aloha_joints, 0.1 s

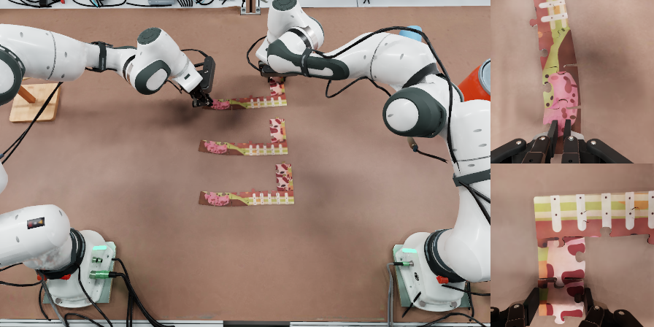R joints 18 69 29 -54 -31 116 -137, 646 -91 10, -1 0 -100, -5 100 0, 56. L joints 16 52 -46 -111 33 152 51, 540 158 16, -3 -37 -93, -100 9 0, 12. Camera -87 6 1038, 35 2 -94, 1 -100 -2
[0.275, 0.911, -0.810, -1.933, 0.568, 2.656, 0.884, 0.13, 0.321, 1.199, 0.512, -0.948, -0.536, 2.023, -2.395, 0.63]

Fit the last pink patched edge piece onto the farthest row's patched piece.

[0.270, 0.911, -0.801, -1.938, 0.574, 2.660, 0.881, 0.14, 0.328, 1.207, 0.512, -0.932, -0.535, 2.017, -2.394, 0.63]
